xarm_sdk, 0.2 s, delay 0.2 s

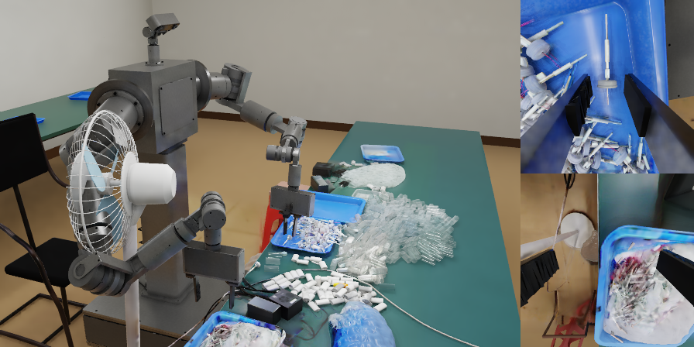R 407 -532 83, 0 -1 -100, 100 3 0, 96. L 457 32 37, -3 -14 -99, -98 18 0, 30. Camera 936 -1617 900, -32 88 -34, 94 34 0
right.set_servo_cartesian([406.7, -532.0, 83.5, -179.7, 0.5, 91.5])
right.set_gripper_position(848)
left.set_servo_cartesian([457.4, 32.5, 37.3, 180.0, -8.3, -100.2])
left.set_gripper_position(265)

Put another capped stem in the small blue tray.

left.set_servo_cartesian([457.4, 32.2, 57.7, 180.0, -8.2, -100.2])
left.set_gripper_position(246)
